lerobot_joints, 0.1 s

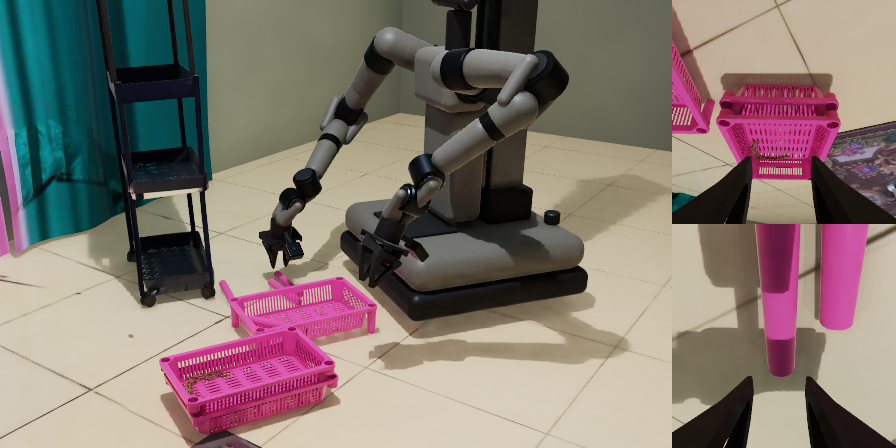R joints -21 42 -58 -97 -48 41 -66, 382 -211 48, 1 -19 -98, 99 10 0, 33. L joints -18 101 -49 -135 -82 -13 -31, 343 312 214, 44 6 -89, -13 99 0, 37. Camera 938 1688 881, -33 -88 -34, -93 36 0
{"right_j1.pos": -21.3, "right_j2.pos": 42.0, "right_j3.pos": -58.4, "right_j4.pos": -97.2, "right_j5.pos": -47.7, "right_j6.pos": 41.2, "right_j7.pos": -65.5, "right_grip.pos": 36, "left_j1.pos": -18.4, "left_j2.pos": 100.6, "left_j3.pos": -48.7, "left_j4.pos": -134.7, "left_j5.pos": -82.1, "left_j6.pos": -13.2, "left_j7.pos": -31.4, "left_grip.pos": 41}

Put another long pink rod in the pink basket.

{"right_j1.pos": -21.0, "right_j2.pos": 41.9, "right_j3.pos": -58.4, "right_j4.pos": -97.5, "right_j5.pos": -47.5, "right_j6.pos": 41.6, "right_j7.pos": -65.4, "right_grip.pos": 44, "left_j1.pos": -18.4, "left_j2.pos": 100.6, "left_j3.pos": -48.7, "left_j4.pos": -134.7, "left_j5.pos": -82.1, "left_j6.pos": -13.2, "left_j7.pos": -31.4, "left_grip.pos": 42}
